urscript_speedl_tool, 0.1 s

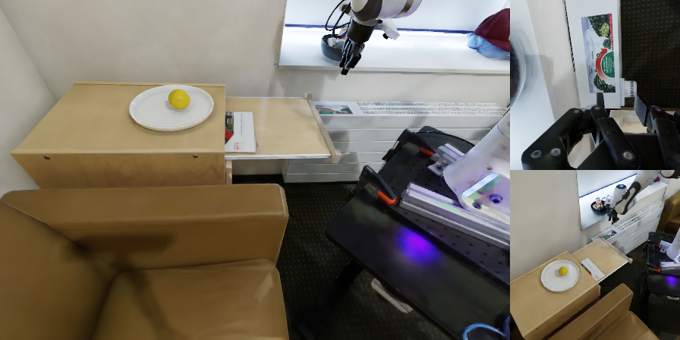R 354 371 901, -3 98 18, -5 18 -98, 38. Camera 654, 5 72 69, 100 -6 0

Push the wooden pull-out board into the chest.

speedl(in_tool([-0.022, 0.259, 0.099, -0.24, -0.14, -0.15]), a=5)
rq_move(141)
